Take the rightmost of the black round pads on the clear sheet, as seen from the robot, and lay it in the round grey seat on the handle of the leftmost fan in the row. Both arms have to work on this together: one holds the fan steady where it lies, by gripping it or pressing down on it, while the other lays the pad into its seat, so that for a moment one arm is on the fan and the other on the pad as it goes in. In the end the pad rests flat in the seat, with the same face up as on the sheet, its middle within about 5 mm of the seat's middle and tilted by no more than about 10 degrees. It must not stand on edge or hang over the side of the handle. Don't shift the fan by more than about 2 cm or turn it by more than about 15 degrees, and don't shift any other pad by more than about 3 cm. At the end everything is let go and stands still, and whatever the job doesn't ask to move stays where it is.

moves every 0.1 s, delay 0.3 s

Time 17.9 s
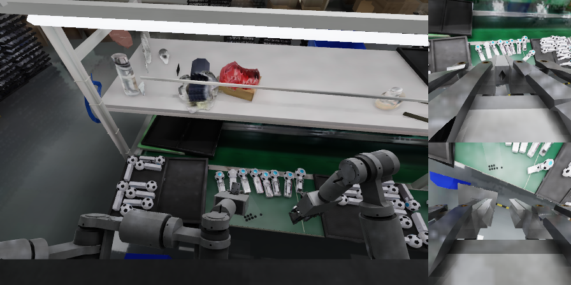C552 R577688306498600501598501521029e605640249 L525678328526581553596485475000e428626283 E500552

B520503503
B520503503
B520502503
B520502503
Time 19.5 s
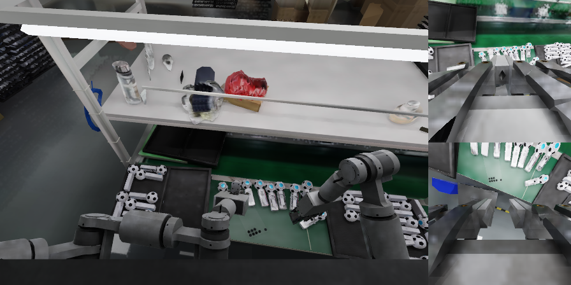C552 R577688306498600501598501521029e605640249 L525678328526581553596485475000e428626283 E500552

B520502503
B520502503
B520502503
B520502503
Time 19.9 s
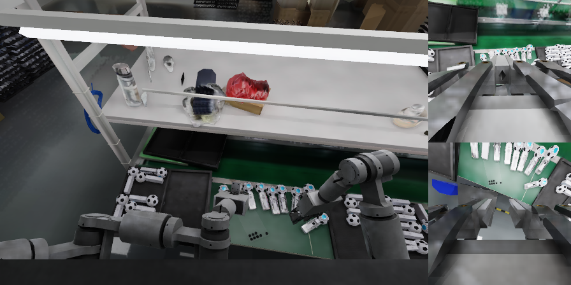C552 R577688306498600501598501521029e605640249 L525678328526581553596485475000e428626283 E500552

B520503503
B520503503
B520503503
B520503503
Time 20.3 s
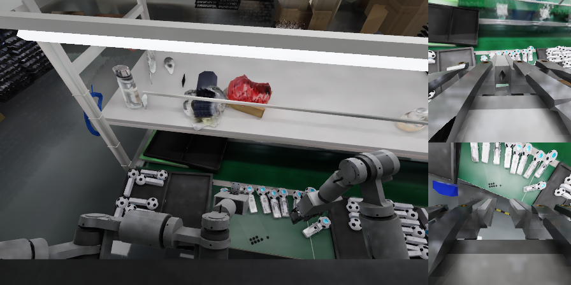C552 R577688306498600501598501521029e605640249 L525678328526581553596485475000e428626283 E500552

B515502503
B510502502
B506501501
hold
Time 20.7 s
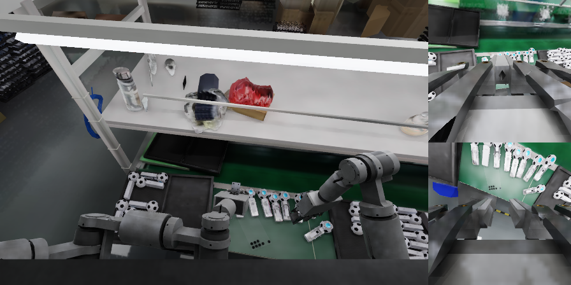C552 R577688306498600501598501521029e605640248 L525678328526581553596485475000e428626283 E500552

hold
hold
hold
R500507500e500507499 L500507500e499507500
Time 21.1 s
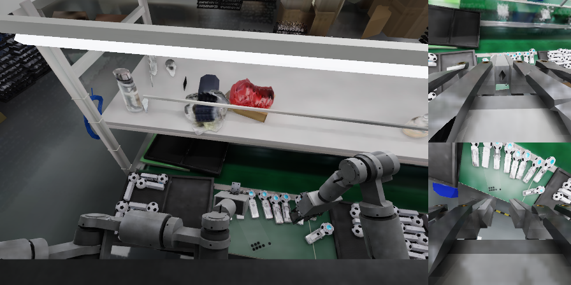C552 R577688306498600501598501521029e605640249 L525678328526581553596485475000e428626283 E500552

R500514500e500514498 L500514500e499514500
R500518500e500518499 L500518500e499518500
R500518500e501518499 L500518500e499519500
R500518500e501518499 L500518500e499519500
R500518500e500518499 L500518500e499519500
R500518500e500519499 L500518500e499519500
